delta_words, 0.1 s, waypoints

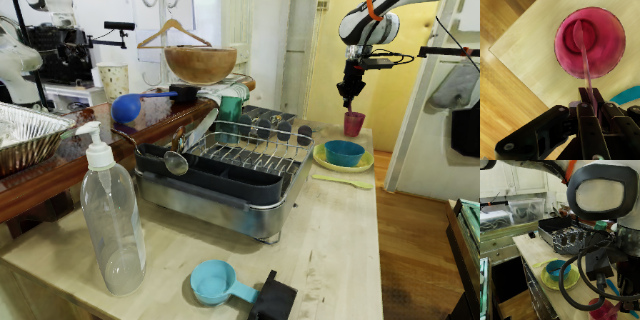R 431 264 1038, 0 100 0, -90 0 -43, 5. Camera 378, 1 45 89, 100 -2 0

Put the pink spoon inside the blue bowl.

R up 3 near 1 tipaway 0 close 5
